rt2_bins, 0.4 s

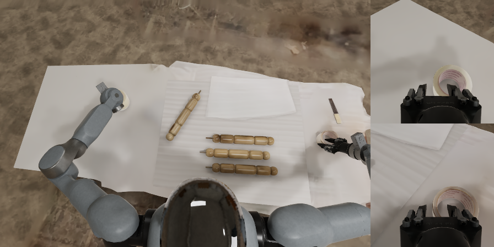R 440 -622 37, 50 29 -82, 50 -87 0, 46. L 643 505 119, 44 37 -82, 65 -76 0, 46. Camera -1 0 1277, 40 7 -91, 3 -100 -6

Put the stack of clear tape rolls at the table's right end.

0 127 128 145 128 128 128 139 136 135 116 128 128 128 139
